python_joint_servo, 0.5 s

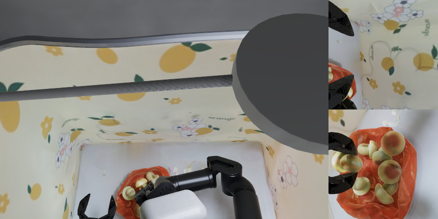R joints -63 -9 95 -109 59 -29 88, 292 120 115, 41 14 -90, -61 77 -16, 43. L joints 83 22 18 -146 25 -14 3, 253 290 242, 96 -12 -27, -12 -99 2, 92. Camera 46 1 1375, 47 1 -88, -3 -100 -2
right.servo_j([-1.104, -0.158, 1.658, -1.896, 1.037, -0.507, 1.540])
right.gripper.move(0.043)
left.servo_j([1.449, 0.389, 0.319, -2.549, 0.432, -0.243, 0.050])
left.gripper.move(0.092)

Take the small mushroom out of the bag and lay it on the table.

right.servo_j([-1.119, -0.602, 1.654, -2.252, 1.058, -0.562, 1.430])
right.gripper.move(0.020)
